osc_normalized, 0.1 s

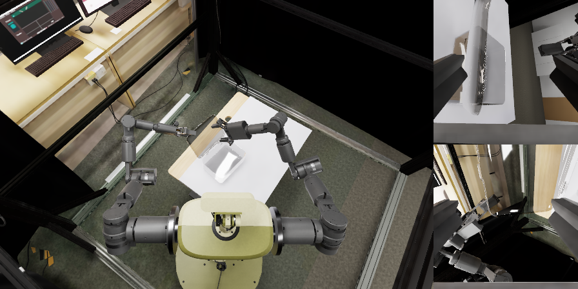R 509 31 294, 27 72 -64, -48 -48 -74, 78. L 522 155 255, 2 -92 -38, -35 -37 86, 78. Camera -118 39 1387, 46 -1 -89, 1 -100 1

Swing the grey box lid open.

[0.000, -0.004, 0.002, 0.000, 0.000, 0.000, -1.00, -0.021, -0.030, 0.026, 0.015, -0.018, -0.012, -1.00]
